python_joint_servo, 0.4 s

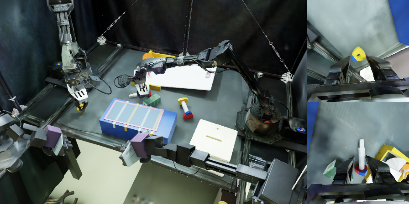R joints 2 42 -25 -12 58 -26, 3 113 23, 16 23 -96, 81 53 26, 35. L joints -54 -8 46 0 50 -112, -213 325 47, -1 0 -100, -55 -84 1, 48. Camera -799 -279 800, 68 27 -68, 37 -93 0
right.servo_j([0.042, 0.741, -0.431, -0.207, 1.019, -0.445])
right.gripper.move(0.035)
left.servo_j([-0.946, -0.132, 0.800, -0.003, 0.869, -1.953])
left.gripper.move(0.048)

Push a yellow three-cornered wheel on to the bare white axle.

right.servo_j([0.032, 0.746, -0.422, -0.212, 1.014, -0.439])
right.gripper.move(0.034)
left.gripper.move(0.005)
